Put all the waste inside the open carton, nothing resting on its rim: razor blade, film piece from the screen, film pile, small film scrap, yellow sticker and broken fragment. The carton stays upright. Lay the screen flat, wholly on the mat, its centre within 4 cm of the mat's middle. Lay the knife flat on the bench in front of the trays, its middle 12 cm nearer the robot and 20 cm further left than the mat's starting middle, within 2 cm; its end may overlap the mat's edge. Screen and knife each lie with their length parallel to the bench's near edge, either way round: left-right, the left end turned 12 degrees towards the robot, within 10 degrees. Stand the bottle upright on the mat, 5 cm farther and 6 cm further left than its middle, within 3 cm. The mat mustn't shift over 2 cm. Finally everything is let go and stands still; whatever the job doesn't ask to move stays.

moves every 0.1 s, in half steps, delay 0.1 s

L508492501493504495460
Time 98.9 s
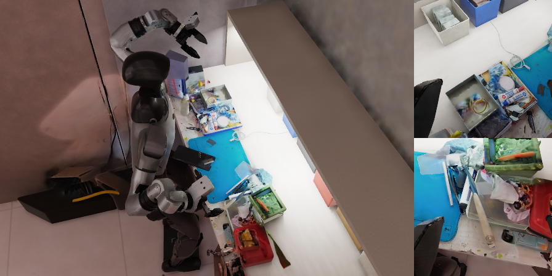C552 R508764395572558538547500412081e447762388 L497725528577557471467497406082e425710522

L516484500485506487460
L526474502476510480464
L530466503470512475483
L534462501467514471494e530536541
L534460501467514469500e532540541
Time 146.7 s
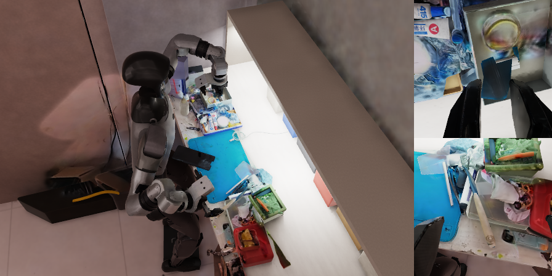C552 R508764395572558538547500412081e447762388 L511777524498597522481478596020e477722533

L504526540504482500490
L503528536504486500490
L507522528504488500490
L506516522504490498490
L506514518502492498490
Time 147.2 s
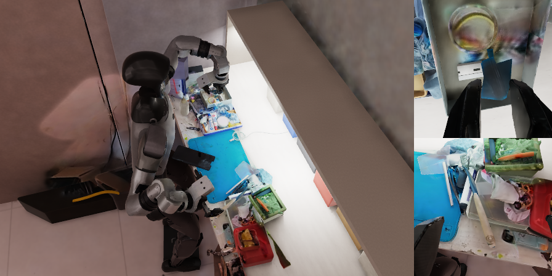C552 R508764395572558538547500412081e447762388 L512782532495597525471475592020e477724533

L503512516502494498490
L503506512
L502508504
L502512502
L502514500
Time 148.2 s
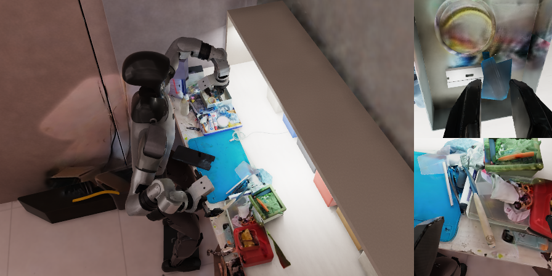C552 R508764395572558538547500412081e447762388 L512786535495596526467474591020e478726533

hold
L500498500500500500514
L500498500500500500510
L500500500500500500508
hold
hold
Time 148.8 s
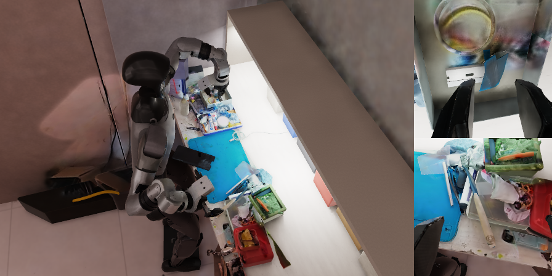C552 R508764395572558538547500412081e447762388 L512786535495596526467474591030e478726533

hold
L497474494498500502500
L493448487
L478448460491504507500
L460468439487508511500
L453480426485512513500
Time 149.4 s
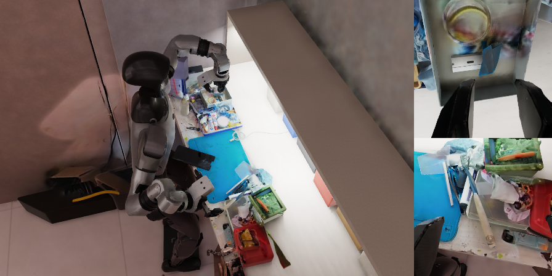C552 R508764395572558538547500412081e447762388 L511779532495597525469474592030e477723533

L465488447489508509500
L465498445489508511500
L460504437489508513500
L455504424487510513500
L465504443489506511500
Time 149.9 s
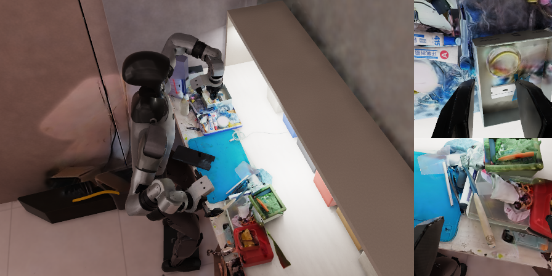C552 R508764395572558538547500412081e447762388 L503777518489598518478480595030e475722534

L465510445489508511500
L462514439489510513500
L455518426487512515500e525490488
L463516447491508513500e521490488
L461522451491506515500
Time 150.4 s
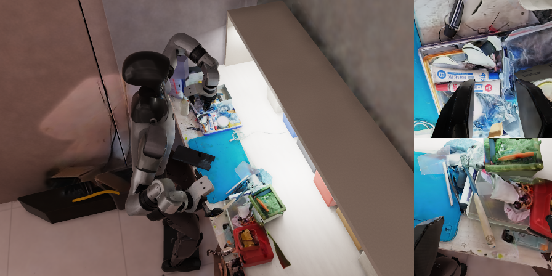C552 R508764395572558538547500412081e447762388 L496779505484598512487486598030e477721532

L457532446492508517500
L453536432490512519500
L465526453493508513500
L472526462495506511500
L475526466495506509500
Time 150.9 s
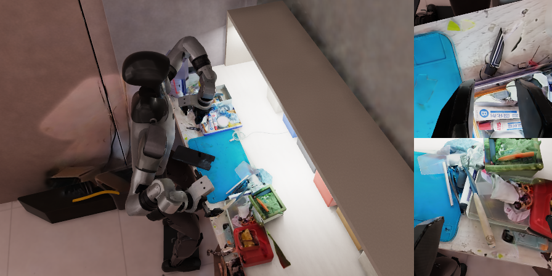C552 R508764395572558538547500412081e447762388 L489784494475597507495492600030e485722528

L475528464495508511500
L479522472497506508500
L484518477497504506500
L486514481
L487512485498502504500
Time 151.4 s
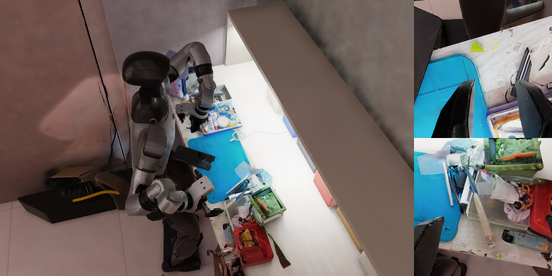C552 R508764395572558538547500412081e447762388 L485789487470595505500495600030e490725524

L489510487498504504500
L489510489
L491510489498502504500
L491510489
L491508491498502504500
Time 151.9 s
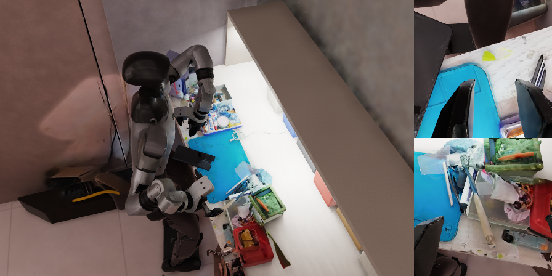C552 R508764395572558538547500412081e447762388 L483791484468594505503496600030e493727522

L496504496
L496502500
hold
L496502500
L496502500
L496500500
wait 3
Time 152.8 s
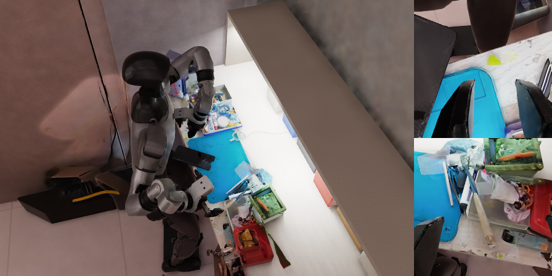C552 R508764395572558538547500412081e447762388 L483792483467594504503497600030e494728522

hold
L490510503
L482518504
L484516503
L488518503
L490518501
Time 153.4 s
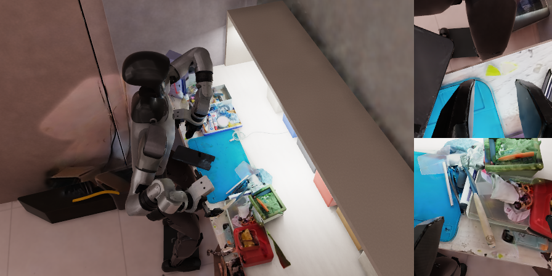C552 R508764395572558538547500412081e447762388 L480794484466594504503497600030e494729522

L492516501
L496514500
L496516502
L498516502
L500516502
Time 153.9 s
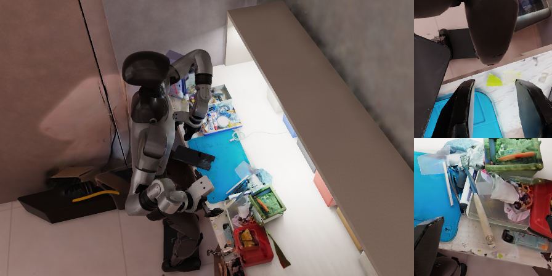C552 R508764395572558538547500412081e447762388 L479797484466594504503497600030e494731522

L500518502
L500514502
L502508502
L502506502
L500506502
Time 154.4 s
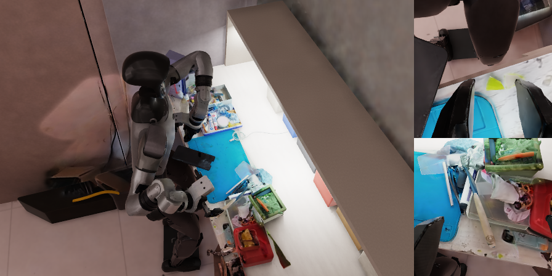C552 R508764395572558538547500412081e447762388 L479799484466594504504497600030e494733521

L498504502
L498504502
L500504502
L500506502
L500506502
L500506502500500500470
L498506502500500500470
L501506508504500500484
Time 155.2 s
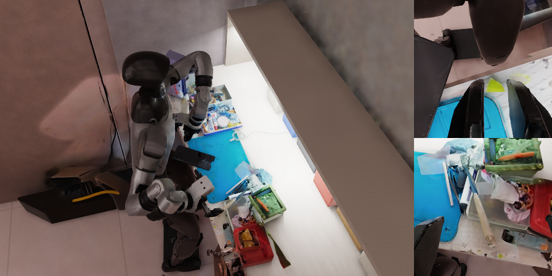C552 R508764395572558538547500412081e447762388 L478799482466594501505500600000e494733521

L501506510506498499500
L501506510506498499500
L501506510506498499500
L501506510506498499500
L501506510506498499500
L501506510506498499500
L501506510506498499500
L511478509506498499500
L521448508506498499500
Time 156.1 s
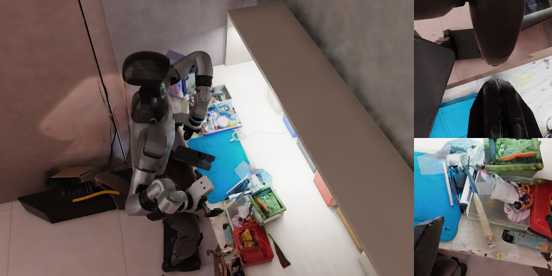C552 R508764395572558538547500412081e447762388 L479799483467594503505499600000e494732521

L514452501
L501474494
L496494496
hold
hold
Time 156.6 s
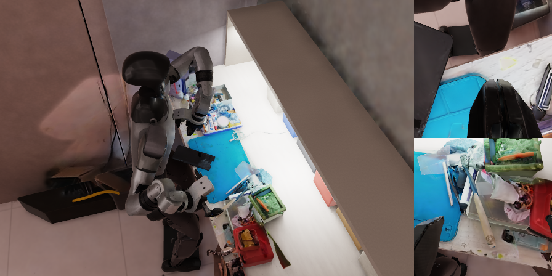C552 R508764395572558538547500412081e447762388 L481793484467594504504497600000e493728522

hold
L511496507499506490522
L521496514498510480522
L526496518498514474516
L517498510498510482500
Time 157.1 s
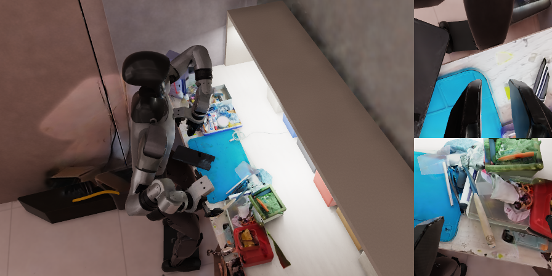C552 R508764395572558538547500412081e447762388 L483792485472596504506497600021e492727523

L515498509499510484500
L515498509499508484500
L517498510498508482500
L517498508499510484500
L519498510499510484500
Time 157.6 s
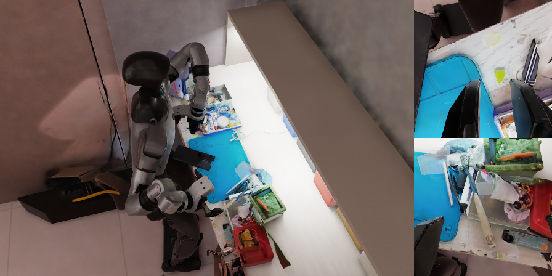C552 R508764395572558538547500412081e447762388 L486792487484599505511497599022e489726526

L515498507499508486500
L509498505499504492500
hold
hold
hold
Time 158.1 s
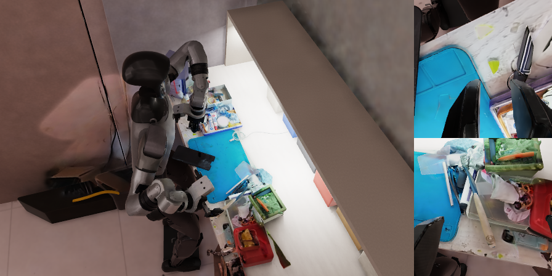C552 R508764395572558538547500412081e447762388 L487791488489599505514497599022e488725527

hold
hold
hold
hold
hold
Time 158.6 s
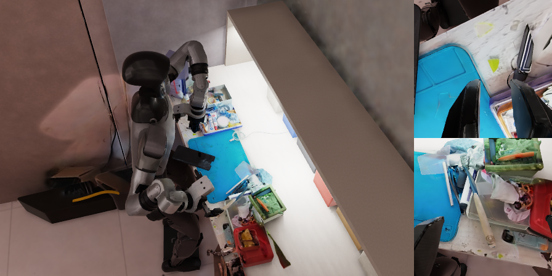C552 R508764395572558538547500412081e447762388 L488791488490599505515497599022e488725527

L498510502500486500500
L496520504500470500500
L492528505500470500500
L492526503500478500500
L496518502500490500500
L496516500
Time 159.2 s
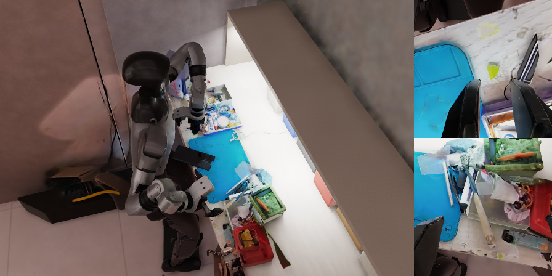C552 R508764395572558538547500412081e447762388 L488796489491600503498497600022e487728528

L496518500
L496518500
L496518502
L496518502e498520502
L496514502e498518504
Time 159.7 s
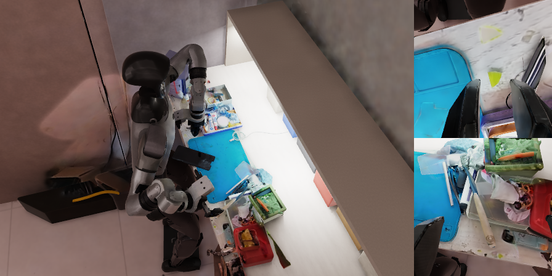C552 R508764395572558538547500412081e447762388 L487799489490599503498497600022e488730528

L500506500
L498504500
L498504500
L498504500
L496504500
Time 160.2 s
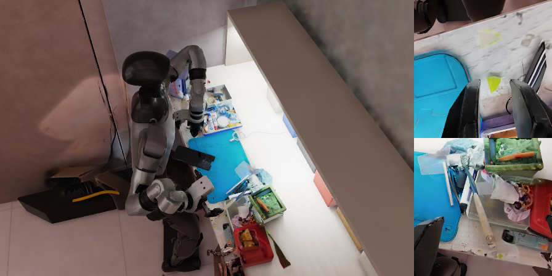C552 R508764395572558538547500412081e447762388 L487799489490599503499497600022e488731528

L496504500
L498504500
L498504500
L498504500500498500478
L498504500500498502478
L496506504502498502490
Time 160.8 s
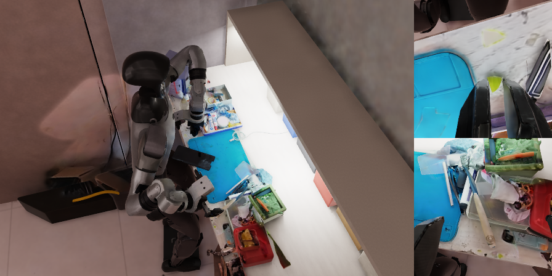C552 R508764395572558538547500412081e447762388 L487799488491600501499499600010e487731528

L496506504502498502491
L496504504502498502491
L496504504
L496504504
L496504504
L494504505
L494504505
L499474508
L501444512
L511414529506498501491
L512404547511498505491
L522424560511498505491
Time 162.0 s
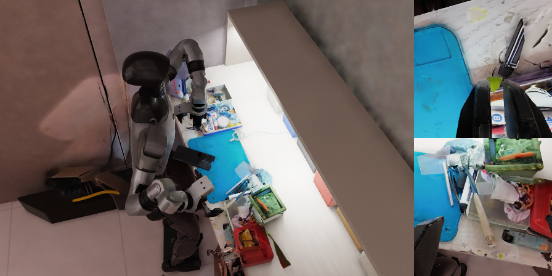C552 R508764395572558538547500412081e447762388 L491787494495600507496493600010e482725531

L522448562509498505491e459490516
L528464564510500503491
L522476542506500501491
L526482546506500501491
L531486555508498499491
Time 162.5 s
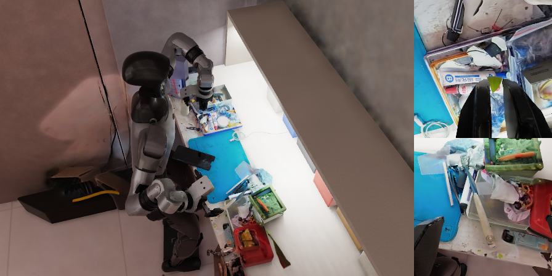C552 R508764395572558538547500412081e447762388 L496779506493599514496486599010e474721534

L539486571510496499491
L529490550506496499491
L529496554508498499491
L534500561510498499491
L539502573510498499491
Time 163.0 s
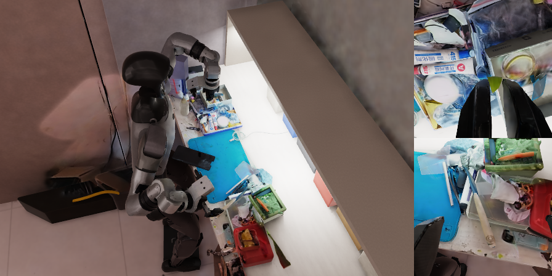C552 R508764395572558538547500412081e447762388 L503777517494598518494481598010e474721534

L529500556508496499491
L522512542506498497491
L521522532
L521528532506498497491
L521520528506498497491
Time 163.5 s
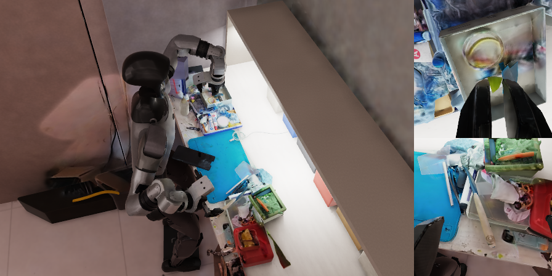C552 R508764395572558538547500412081e447762388 L508781529493597523493476597010e477723533

L518516520
L514512519
L511512515
L509508511
L509508505
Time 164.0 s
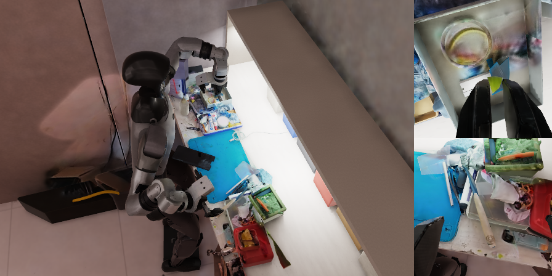C552 R508764395572558538547500412081e447762388 L510784532493597525492474596010e479725532

L506512501
L504514502
L504510502
L504504500
L504500500
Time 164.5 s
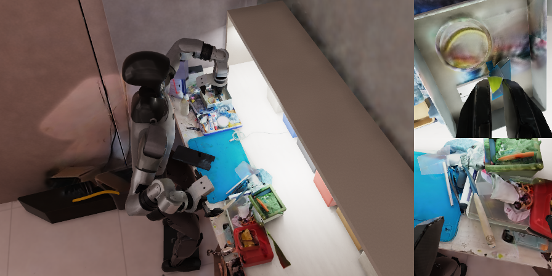C552 R508764395572558538547500412081e447762388 L510786533493597525492474596010e480727532

hold
hold
hold
hold
hold
L500500500502500498514
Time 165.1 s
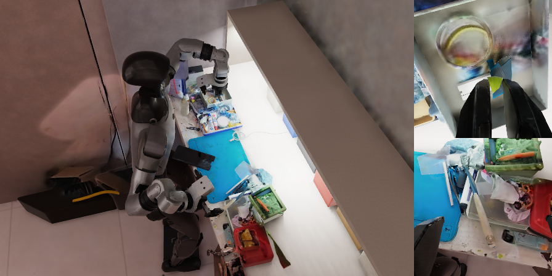C552 R508764395572558538547500412081e447762388 L511786533494597525492474596010e480727532

L500500500502500498513
L500500500502500500510
hold
hold
hold
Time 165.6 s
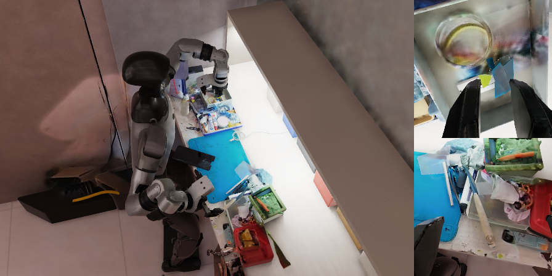C552 R508764395572558538547500412081e447762388 L511786533495596526492473596021e480726532

L498476496
L495450490498502502500
L478452462491506509500
L460470439488510517500
L451484430488512521500
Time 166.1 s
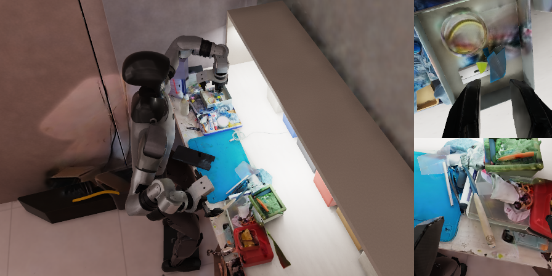C552 R508764395572558538547500412081e447762388 L510779530494596526494474596021e479723532

L451498426488512523500
L451508424490512525500
L453514424490512523500
L455520426490512523500
L455524428492514523500e532494477
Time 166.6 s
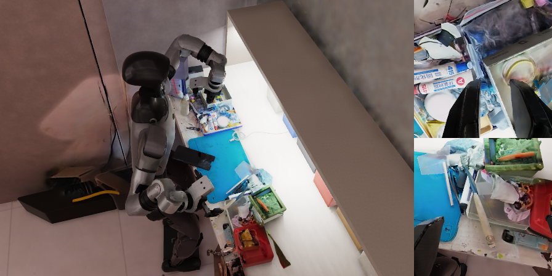C552 R508764395572558538547500412081e447762388 L501779515481596521508480598021e481721530

L455528430492514523500e540496472
L468518457496506516500
L471522467495504514500
L475522466495506514500
L474524462495508514500
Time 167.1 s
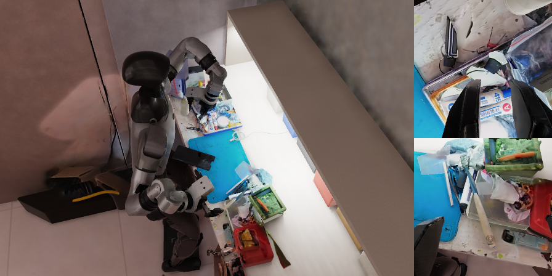C552 R508764395572558538547500412081e447762388 L494784504471594519518485597021e487721526

L481518468497506510500
L483514473497504508500
L486512477497504506500
L488510481497504506500
L491508485498502504500
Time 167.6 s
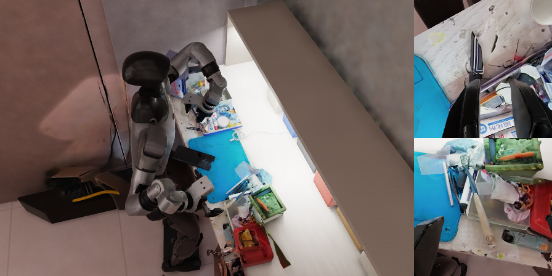C552 R508764395572558538547500412081e447762388 L490788498465592519523488597021e492724523

L491506487498502504500
L491508485498502504500e513498487
L491508485499504506500e513500485
L491506493
L496502498
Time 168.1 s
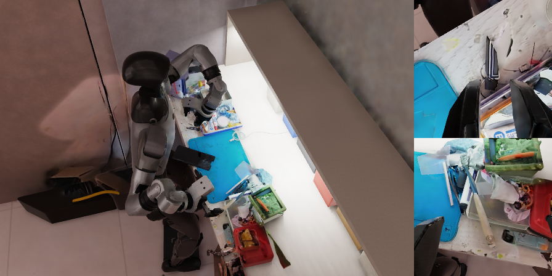C552 R508764395572558538547500412081e447762388 L489790495463591519526490596021e494725521

hold
hold
hold
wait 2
L490510503
L484518505
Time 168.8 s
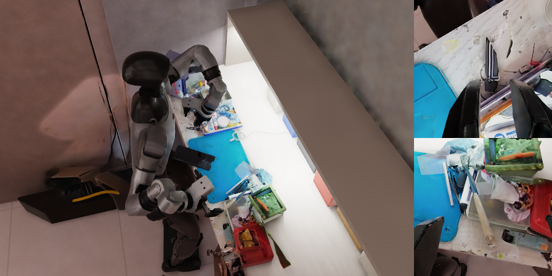C552 R508764395572558538547500412081e447762388 L488790495462591519526490596021e494725520

L483524508
L483524510
L489516507
L490516505
L492516505
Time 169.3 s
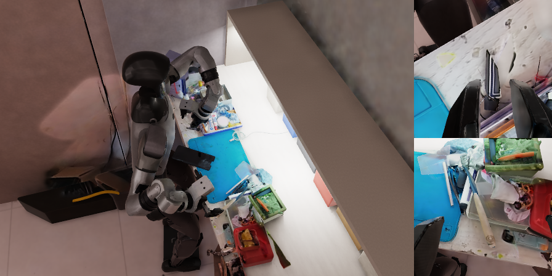C552 R508764395572558538547500412081e447762388 L485794497462590519526490596021e493728522

L494514505
L496512502
L496514502
L496514502
L498514502
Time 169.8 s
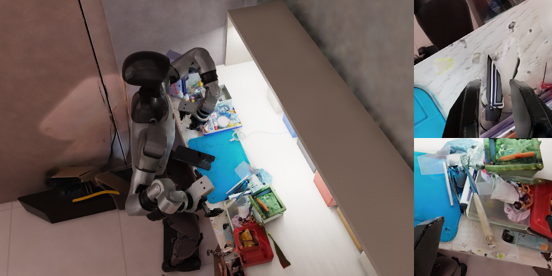C552 R508764395572558538547500412081e447762388 L484797497462590519526491596021e494730522

L500516502
L500512502
L500506502
hold
hold
